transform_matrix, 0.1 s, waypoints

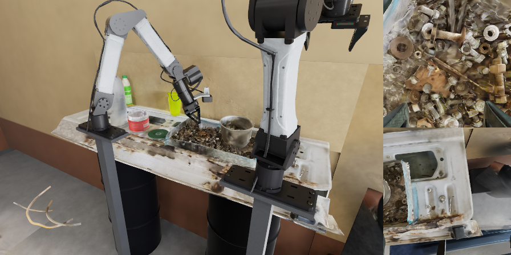R 270 -358 411, 49 -1 -87, -2 -100 0, 98. L 331 83 90, 25 -37 -90, -81 -59 2, 59. Camera -448 -387 440, 77 50 -40, 54 -84 0
right matrix: 0.873 -0.025 0.488 0.270 -0.021 -1.000 -0.013 -0.358 0.488 0.001 -0.873 0.411; gripper: 0.098
left matrix: 0.537 -0.807 0.245 0.331 -0.718 -0.590 -0.370 0.083 0.443 0.022 -0.896 0.090; gripper: 0.059

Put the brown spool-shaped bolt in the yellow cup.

left matrix: 0.444 -0.852 0.279 0.351 -0.724 -0.524 -0.449 0.050 0.528 -0.003 -0.849 0.086; gripper: 0.058
